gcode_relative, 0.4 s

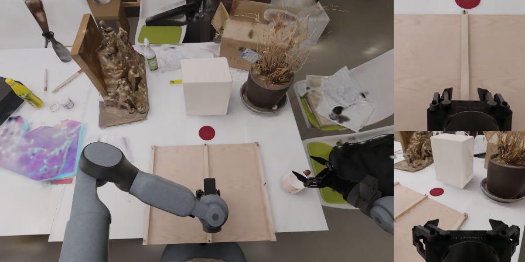R 411 -375 228, 69 49 -53, 58 -81 0, 102. L 336 -13 66, 40 1 -92, 3 -100 0, 53. Camera 151 16 1000, 46 2 -89, 2 -100 -2

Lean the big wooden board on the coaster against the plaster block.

T1 G91 G1 X-1.6 Y-0.4 Z0.4 A-0.1 B0.0 C0.2 S101.8
T2 G91 G1 X0.0 Y-1.3 Z0.8 A-0.1 B-0.1 C-0.2 S53.5
